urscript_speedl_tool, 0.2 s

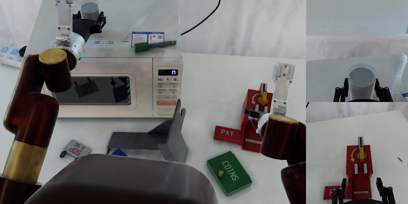R 312 797 609, 19 65 74, 97 0 -25, 64. L -173 618 816, 15 17 97, 99 -1 -16, 53. Camera 939, 0 78 63, 100 0 0

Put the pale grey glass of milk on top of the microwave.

speedl(in_tool([-0.001, -0.001, -0.002, 0.00, 0.00, 0.00]), a=5) # right
rq_move(29) # right
speedl(in_tool([-0.020, -0.002, 0.012, 0.00, 0.00, 0.00]), a=5) # left
rq_move(212) # left
